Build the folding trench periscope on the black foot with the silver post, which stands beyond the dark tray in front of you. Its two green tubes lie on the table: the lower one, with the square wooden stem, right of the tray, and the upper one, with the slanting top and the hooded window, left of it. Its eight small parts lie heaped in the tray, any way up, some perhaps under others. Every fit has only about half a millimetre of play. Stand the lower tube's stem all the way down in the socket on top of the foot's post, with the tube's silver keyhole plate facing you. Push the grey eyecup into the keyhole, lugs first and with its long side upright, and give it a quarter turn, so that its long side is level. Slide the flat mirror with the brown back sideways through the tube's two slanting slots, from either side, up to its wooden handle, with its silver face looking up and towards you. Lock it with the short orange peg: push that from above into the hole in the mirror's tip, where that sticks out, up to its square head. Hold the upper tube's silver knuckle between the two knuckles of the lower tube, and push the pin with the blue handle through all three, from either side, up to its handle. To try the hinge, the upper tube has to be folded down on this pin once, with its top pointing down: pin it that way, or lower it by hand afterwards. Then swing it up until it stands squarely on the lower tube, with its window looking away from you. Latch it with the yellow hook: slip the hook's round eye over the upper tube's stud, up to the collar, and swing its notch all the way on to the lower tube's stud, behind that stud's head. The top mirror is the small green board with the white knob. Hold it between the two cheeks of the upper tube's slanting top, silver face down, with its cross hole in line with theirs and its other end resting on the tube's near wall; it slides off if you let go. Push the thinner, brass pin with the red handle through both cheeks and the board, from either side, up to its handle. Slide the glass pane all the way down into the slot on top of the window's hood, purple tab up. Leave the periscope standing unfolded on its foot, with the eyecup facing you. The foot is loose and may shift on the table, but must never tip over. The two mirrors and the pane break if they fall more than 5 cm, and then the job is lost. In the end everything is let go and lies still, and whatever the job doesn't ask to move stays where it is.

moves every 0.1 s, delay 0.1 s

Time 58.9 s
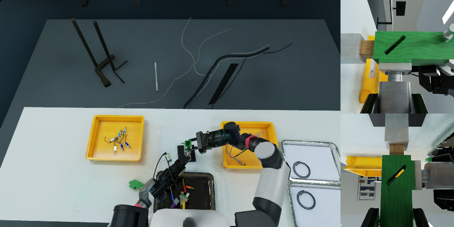C563 R522784343414551496506501400036e598707304 L524796328573499568499400500036e445762238

R499501497 L498499504
R499501497 L498499504
R499501497 L498499504
R499501497 L498500504
R499501497 L498500504
R499501497 L498500504
R499501497 L497500504
R499501497 L496500504
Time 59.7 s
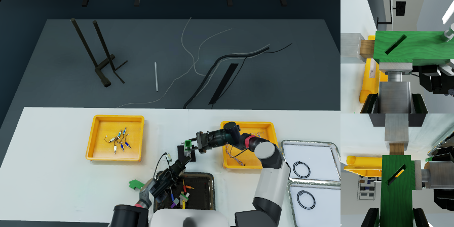C563 R522784343414551496506501400036e598707304 L524796328573499568499400500036e445763238

R499501497 L496500504
R499501497 L496500504
R499501497 L495500504
R499501497 L495500504
R499501497 L495499505
R499501497 L494499505
R499501497 L495498505
R499501497 L495498505
R499501497 L496498504
R499501497 L497497504
R499501497 L497497504
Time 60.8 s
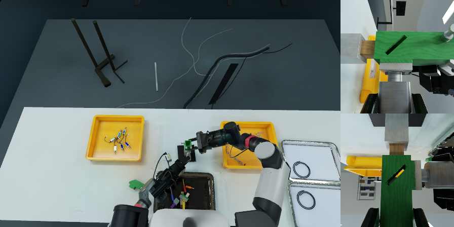C563 R522784343414551496506501400036e598707304 L524796328573500568499400500036e445762238

R499501497 L497498504
R499501497 L498498504
R499501497 L498498504
R499501497 L498498504
R499501497 L498499504
R499501497 L498499504
R499501497 L498499504
R499501497 L498500504
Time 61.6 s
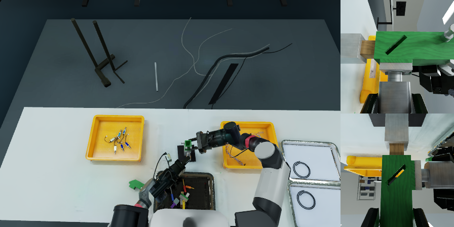C563 R522784343414551496506501400036e598707304 L524796328573499568499400500036e445762238

R499501497 L497500504
R499501497 L496499504
R499501497 L496499504
R499501497 L496499504
R499501497 L495499505
R499501497 L495498505
R499501497 L495498505
R499501497 L496498505
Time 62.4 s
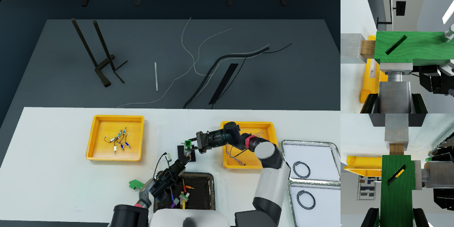C563 R522784343414551496506501400036e598707304 L524796328573499568499400500036e445762238

R499501497 L496497504
R499501497 L496497504
R499501497 L497497504
R499501497 L498497504
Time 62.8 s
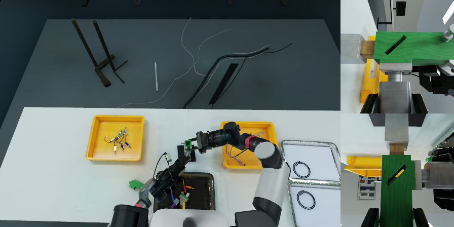C563 R522784343414551496506501400036e598707304 L524796328573500568499400500036e445762238

R499501497 L498498504
R498501497 L498498504
R498501497 L499498504
R499501497 L499499504
R499501497 L499499504
R498501497 L498499504
R498501497 L497500504
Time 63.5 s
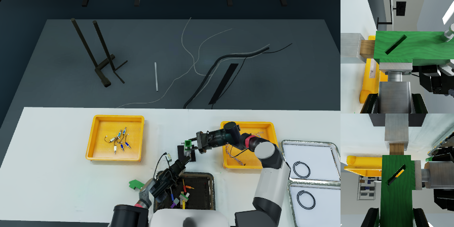C563 R522784343414551496506501400036e598707304 L524796328573499568499400500036e445762238

R499501497 L497500504
R499501497 L496500504
R498501497 L496500504
R498501497 L496500504
R499501497 L495499504
R499501497 L495499504
R498501497 L495499505
R498501497 L495498505
R499501497 L496498504
R499501497 L496498504
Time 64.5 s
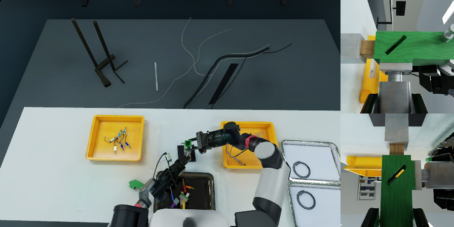C563 R522784343414551496506501400036e598707304 L524796328573499568499400500036e445762238

R499501497 L496498504
R499501497 L497498505
R499501497 L497498505
R499501497 L498498505
R499501497 L498498505
R499501497 L498499504
R498501497 L500500504
R498501497 L499500505
R498501497 L498499505
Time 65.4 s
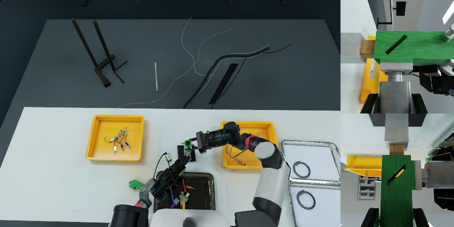C563 R522784343414551496506501400036e598707304 L524796328573499568499400500036e445763238

R498501496 L497499504
R498501496 L497499504
R498501496 L497499504
R498501496 L497499504
R498501496 L497499504
R498501496 L497500505
R498501496 L497500505
R498501496 L497499505
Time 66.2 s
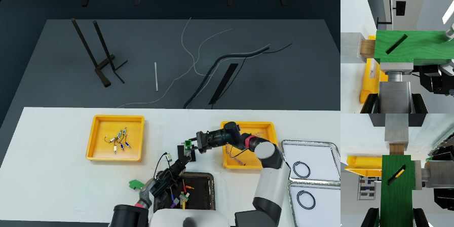C563 R522784343414551496505501400036e598707304 L524796328573499568499400500036e445763238

R498501496 L496499504
R498501496 L500500500500500500490
R498501496
R498501496
R498501496
R498501496
R498501496
R498501496
R498501496
R498501496
R498501496
R498501496
R498501496
R498501496 L499500500
R498501496 L498499499
R498501496 L497499498
R499501497 L497499498
R499501497 L498499498
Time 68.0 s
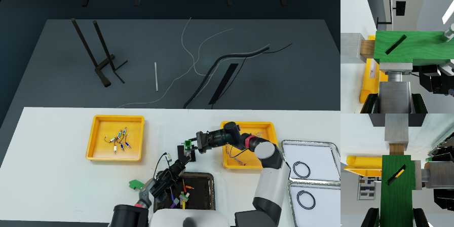C563 R521784343414551495506501400036e598707304 L524796328573499568499400500036e445762238

R499501498 L498499498
R499501498 L498500498
R499501498 L499500498
L500500497
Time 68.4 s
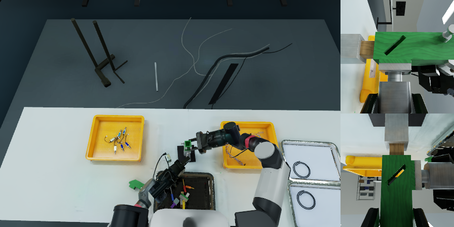C563 R521784342414551495506501400036e597707304 L523796327573499568499400500036e445762237

L500500497
L500500496
L500499496
L501500496
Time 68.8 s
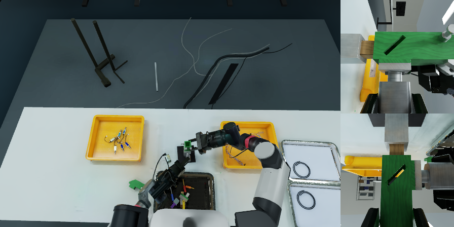C563 R521785342414551495506500400036e597707304 L523796327573499569499400500036e444762237

L501500497
L501500497e496499501
L501500498
hold
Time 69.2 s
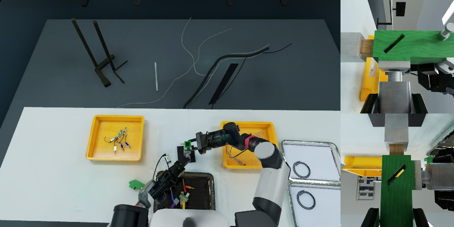C563 R521785342414551495506500400036e597707304 L523796326573499569499400500036e444762236

hold
hold
hold
L500501496499499500490
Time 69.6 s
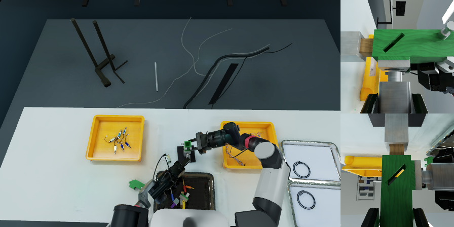C563 R521785342414551495506500400036e597707304 L523796326573499568499400500036e444762236

L500501493499498501490
L500500494
L500499498
hold
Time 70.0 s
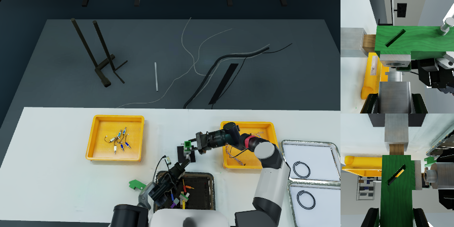C563 R521785342414551495506500400036e597707304 L523796324572500570500400501036e444762234

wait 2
L500500503
L500500506
L500500506
L499501506
